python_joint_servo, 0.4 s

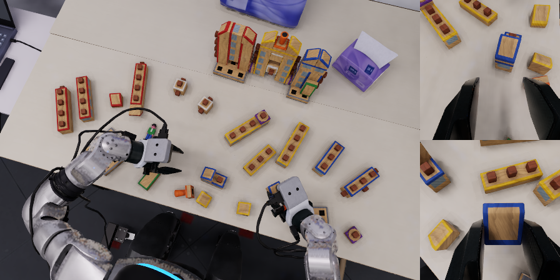R joints -24 -50 11 -23 32 61 38, 299 -121 78, 42 57 -71, 79 -61 -3, 31. L joints -15 58 -5 -25 -25 40 -60, 260 120 109, 29 -73 -62, -94 -34 -4, 40. Camera 137 -22 857, 26 12 -96, 43 -90 0
right.servo_j([-0.412, -0.879, 0.195, -0.408, 0.559, 1.072, 0.668])
right.gripper.move(0.031)
left.servo_j([-0.255, 1.013, -0.084, -0.432, -0.439, 0.695, -1.048])
left.gripper.move(0.040)

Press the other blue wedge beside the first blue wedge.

right.servo_j([-0.638, -0.823, 0.464, -0.367, 0.499, 0.984, 0.812])
right.gripper.move(0.000)
